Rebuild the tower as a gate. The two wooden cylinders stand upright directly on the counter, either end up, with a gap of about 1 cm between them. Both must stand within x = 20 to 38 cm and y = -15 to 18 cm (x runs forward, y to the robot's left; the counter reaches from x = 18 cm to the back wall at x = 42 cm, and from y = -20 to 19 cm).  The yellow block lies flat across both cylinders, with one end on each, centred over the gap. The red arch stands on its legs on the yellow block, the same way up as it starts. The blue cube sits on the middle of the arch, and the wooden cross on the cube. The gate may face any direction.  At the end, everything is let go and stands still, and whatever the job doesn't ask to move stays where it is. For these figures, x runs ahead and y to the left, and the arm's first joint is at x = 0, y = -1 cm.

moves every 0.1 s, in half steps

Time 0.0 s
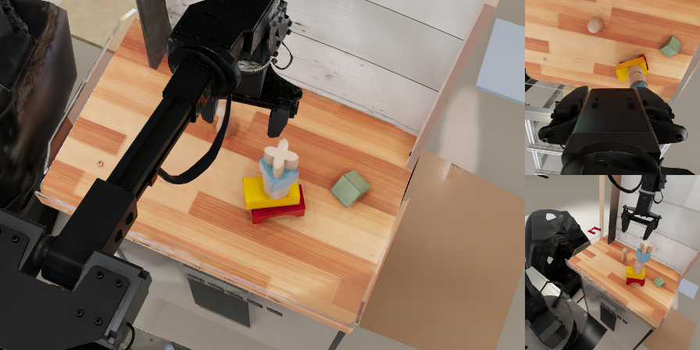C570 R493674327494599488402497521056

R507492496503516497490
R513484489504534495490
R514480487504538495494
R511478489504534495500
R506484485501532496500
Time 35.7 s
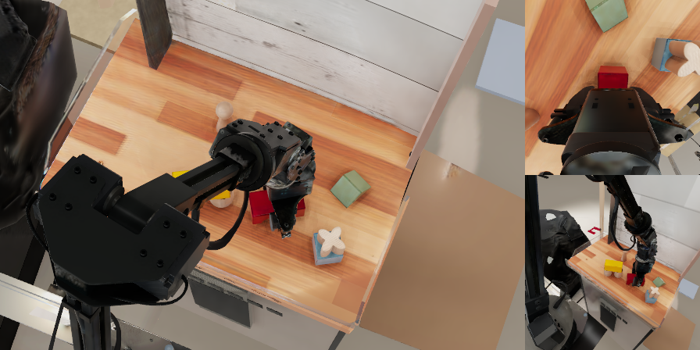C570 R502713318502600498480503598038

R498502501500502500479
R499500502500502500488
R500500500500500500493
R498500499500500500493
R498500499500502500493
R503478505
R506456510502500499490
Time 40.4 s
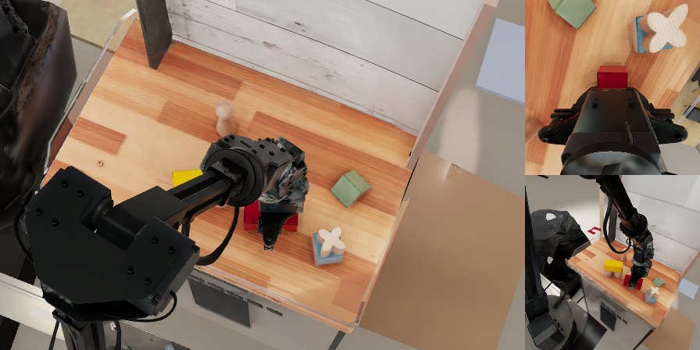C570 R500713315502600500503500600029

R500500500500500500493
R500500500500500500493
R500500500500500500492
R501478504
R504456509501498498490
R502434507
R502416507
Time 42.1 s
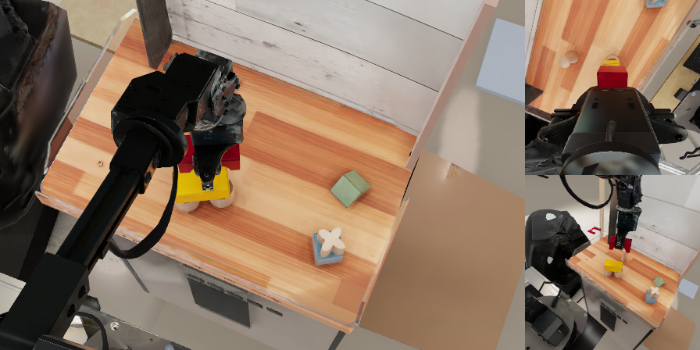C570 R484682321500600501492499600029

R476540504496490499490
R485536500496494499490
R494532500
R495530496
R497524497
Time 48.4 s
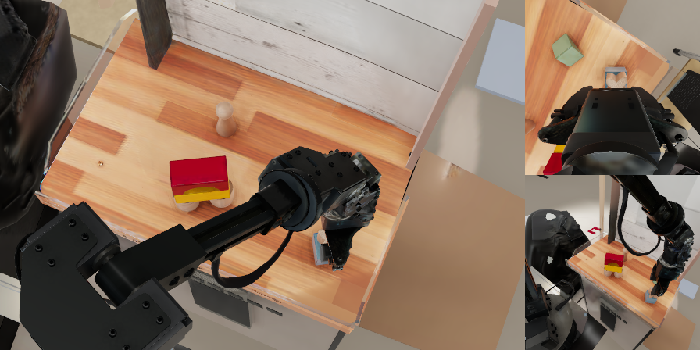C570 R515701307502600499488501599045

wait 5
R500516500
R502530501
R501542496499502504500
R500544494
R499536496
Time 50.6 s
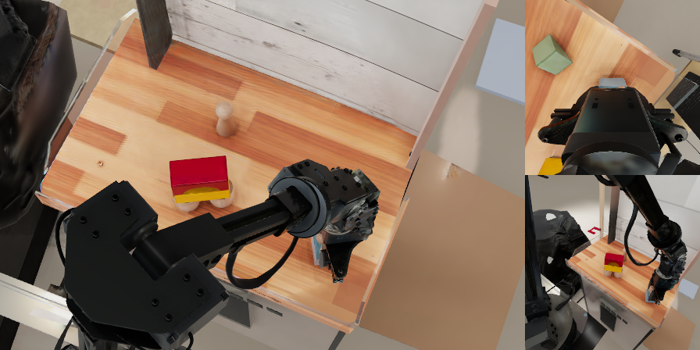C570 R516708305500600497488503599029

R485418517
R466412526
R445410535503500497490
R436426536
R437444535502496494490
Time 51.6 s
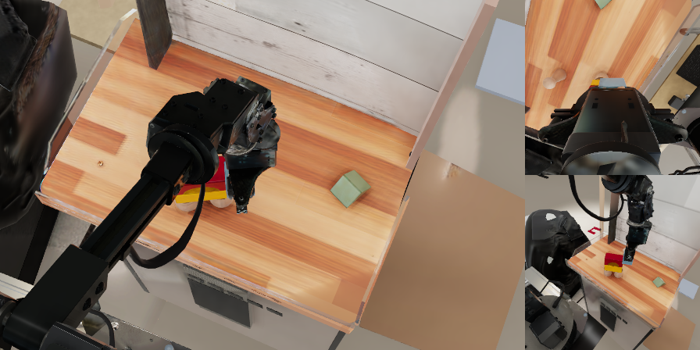C570 R492686317502600499492501600029

R467494514
R468502512
R466502511499496502490
R472500511
R477502508
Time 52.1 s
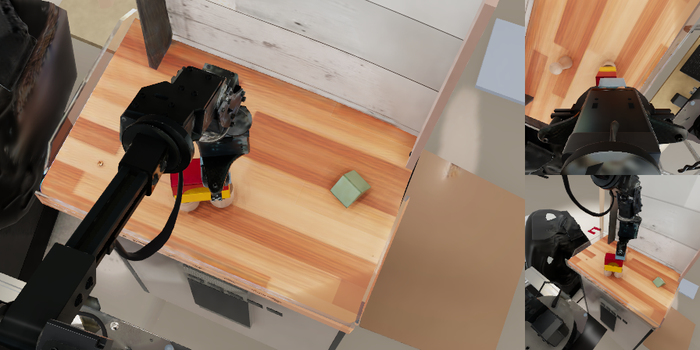C570 R486686320502600499491501600029

R479502507
R482502505
R482502505499498502490
R482502505
R484502506
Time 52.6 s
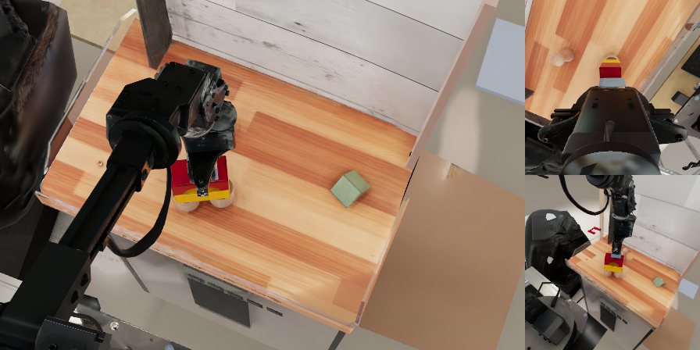C570 R483686321502600499490501599029

R488502505
R493500502
R493500502
R493500502
R496498501
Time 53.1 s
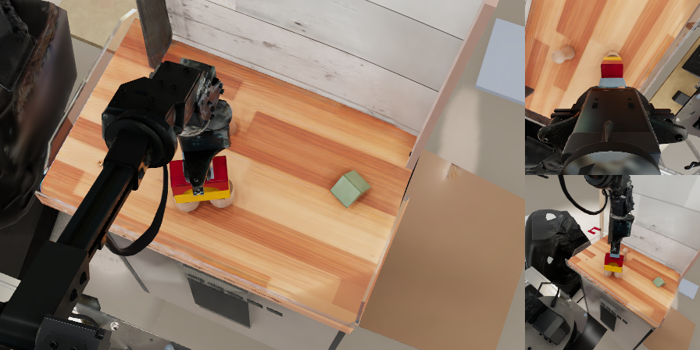C570 R482686322502600499489501599029

hold
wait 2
R501506498
R499512496
R499514496
R499510496
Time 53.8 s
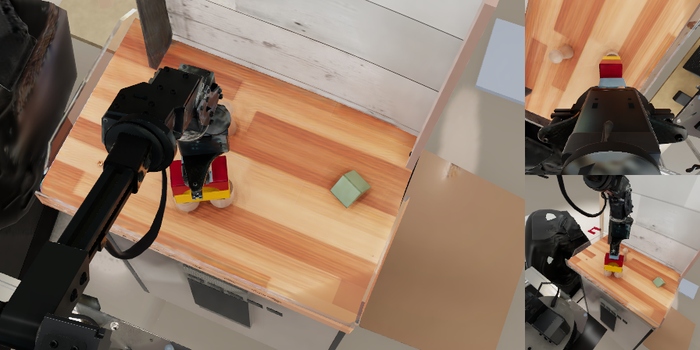C570 R481688321502600499489501599029

R501506498
R501504498
R500504500500500500514
R500502500500500500509
R500502500500500500505
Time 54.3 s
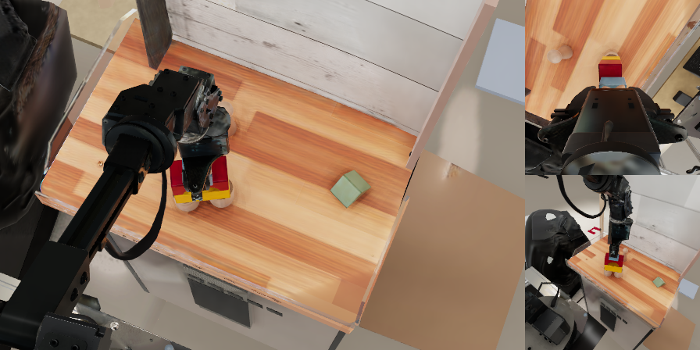C570 R481688321502600500489501599038

hold
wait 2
R499480502500500500508
R498458506502500499508
R497438503502498499506
R498424506
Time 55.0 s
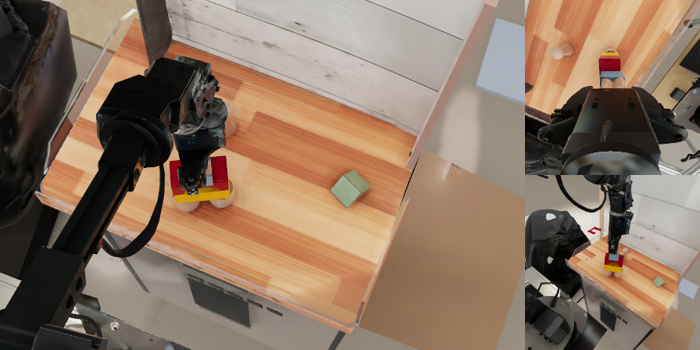C570 R480682321501600498490502599046

R501430504
R501440502
R502464501
R502484501
R502490499
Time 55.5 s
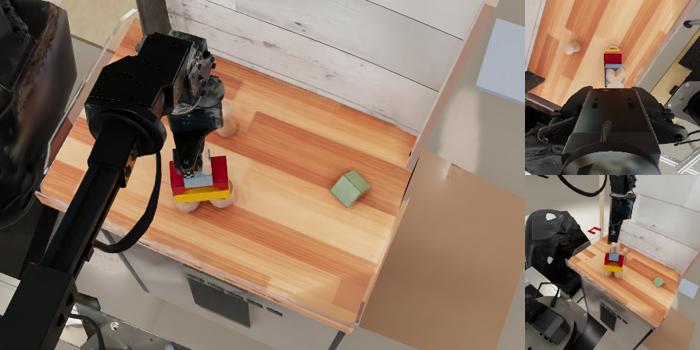C570 R480674322501600500489500599046

R501490498
R501492498
R502492499
R502494501
R500496500
hold
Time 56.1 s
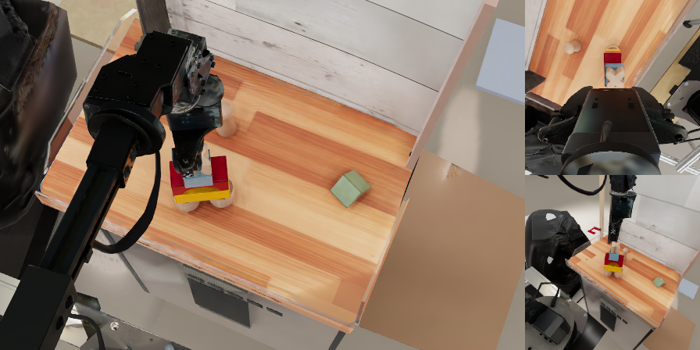C570 R480673321501600500489500599046

hold
hold
hold
hold
hold
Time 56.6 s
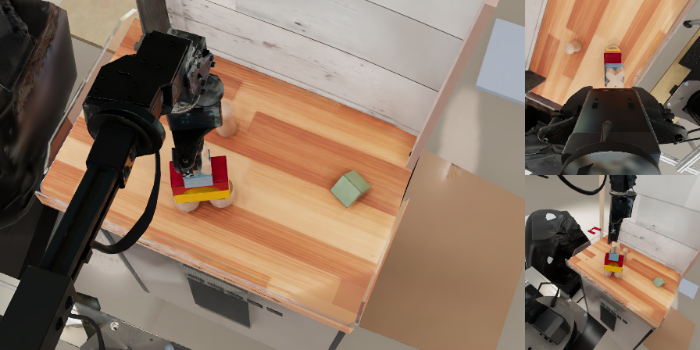C570 R480673321501600500489500599046

hold
hold
hold
hold
hold
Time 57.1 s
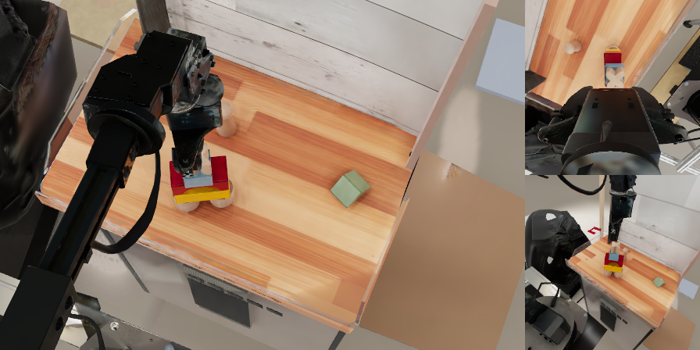C570 R480673321501600500489500599046

hold
hold
hold
hold
hold
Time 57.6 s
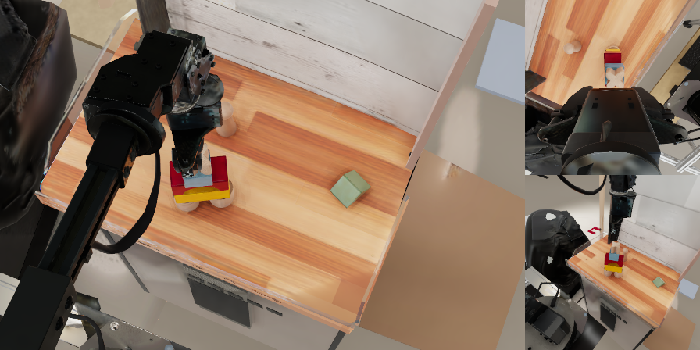C570 R480673321501600500489500599046

done
